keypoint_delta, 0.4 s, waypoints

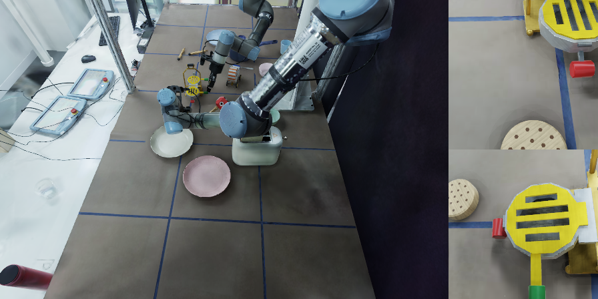R -83 930 1087, -34 91 -23, -1 24 97, 35. L -238 968 928, 3 85 52, 100 0 -6, 78. Camera 1008, 1 82 57, 100 -1 0

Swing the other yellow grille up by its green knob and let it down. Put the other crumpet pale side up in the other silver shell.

R485523493499500501499500501 L501522523500500500500499500
